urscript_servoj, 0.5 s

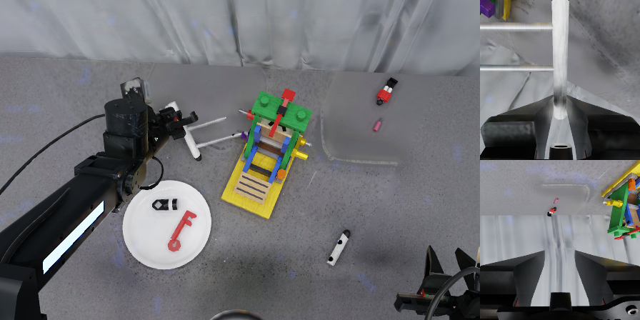R joints -6 35 35 -34 0 0, 249 -279 277, 80 -9 -59, 11 99 -1, 37. L joints -11 123 75 9 8 -29, 540 125 122, 71 -27 -65, -7 89 -45, 14. Camera 235 0 768, 31 -1 -95, -2 -100 0
servoj([-0.1103, 0.6110, 0.6047, -0.5911, 0.0030, 0.0005]) # right
rq_move(142) # right
servoj([-0.1861, 2.1473, 1.3030, 0.1565, 0.1367, -0.5122]) # left
rq_move(211) # left

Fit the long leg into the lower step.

rq_move(140) # right
servoj([-0.2079, 2.1499, 0.9727, 0.7960, 0.1929, 0.0323]) # left
rq_move(255) # left
